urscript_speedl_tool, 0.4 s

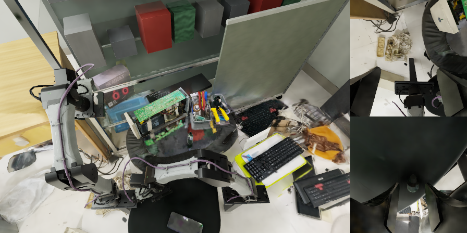R -60 946 226, 4 100 -1, -42 2 91, 40. L -359 631 444, -1 88 48, 100 -2 5, 87. Camera 929, -2 82 57, 100 2 0

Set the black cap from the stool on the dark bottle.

speedl(in_tool([0.000, 0.001, -0.001, 0.00, 0.00, 0.00]), a=5) # right
rq_move(139) # right
speedl(in_tool([0.000, 0.000, 0.000, 0.00, 0.00, 0.00]), a=5) # left
rq_move(0) # left
